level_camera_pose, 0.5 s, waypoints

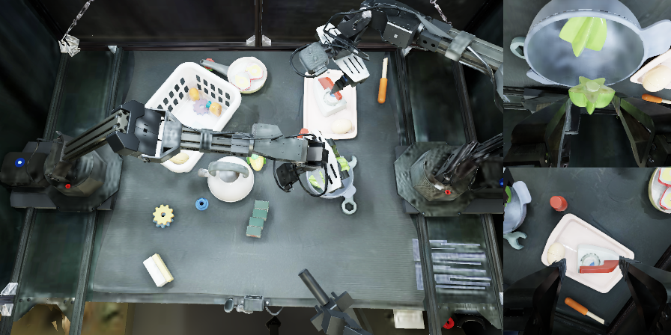R 169 737 471, -23 97 -7, -49 -6 87, 61. L 215 839 289, 54 83 14, -30 4 95, 45. Camera 925, -1 95 32, 100 1 0
R542684368477597493451494587061 L554710322554583514470504595045

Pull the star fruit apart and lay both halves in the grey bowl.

L554708321555582513472503596000
